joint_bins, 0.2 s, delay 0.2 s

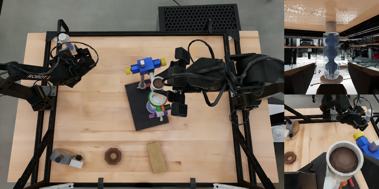R joints 7 89 108 -56 10 5, -10 -47 398, 11 79 -61, 99 -9 6, 38. L joints 31 86 21 4 -68 -59, 248 346 91, 88 32 -34, -34 94 1, 57. Camera -160 -3 949, 21 1 -98, 0 -100 -1

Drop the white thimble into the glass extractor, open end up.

129 127 127 128 128 129 0 128 128 128 128 128 128 188
